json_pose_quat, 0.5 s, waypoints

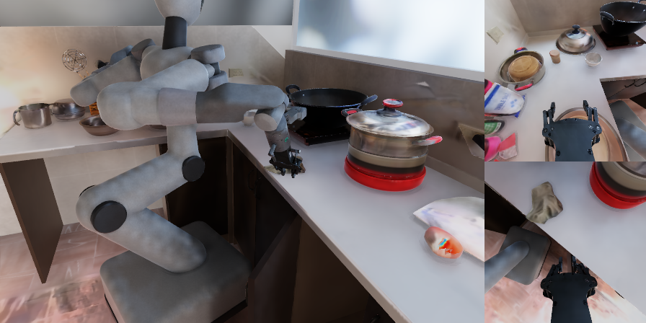R 98 -471 95, 50 19 -84, 38 -92 2, 25. L 254 445 191, 76 -26 -60, -34 -94 -2, 70. Camera -516 -1011 501, 57 71 -42, 78 -63 0
{"right": {"position": [0.098, -0.471, 0.095], "rotation": [0.046, -0.941, -0.188, -0.276], "gripper": 0.025}, "left": {"position": [0.254, 0.445, 0.191], "rotation": [0.069, 0.879, -0.160, 0.444], "gripper": 0.070}}

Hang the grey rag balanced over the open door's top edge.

{"right": {"position": [0.198, -0.390, 0.092], "rotation": [0.087, -0.872, -0.418, -0.240]}}
